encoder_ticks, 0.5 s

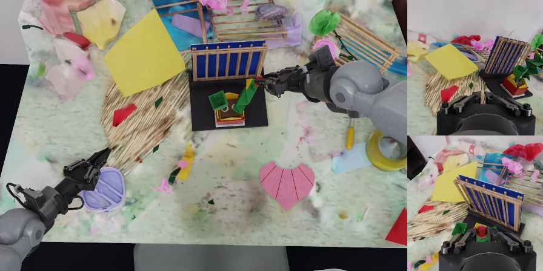R joints 52 35 -108 99 116 -23 -1, 573 -153 238, 42 48 -77, 50 -83 -25, 22. L joints 63 -14 8 -101 -74 -8 19, 452 246 161, 69 -63 -36, -54 -78 33, 9. Camera 124 37 1326, 28 -3 -96, -11 -99 0
2644,2450,823,3174,3365,1790,2035,22,2760,1890,2144,904,1201,1953,2259,9

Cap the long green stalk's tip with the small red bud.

2637,2472,801,3168,3374,1821,2034,7,2760,1890,2144,904,1201,1953,2259,9
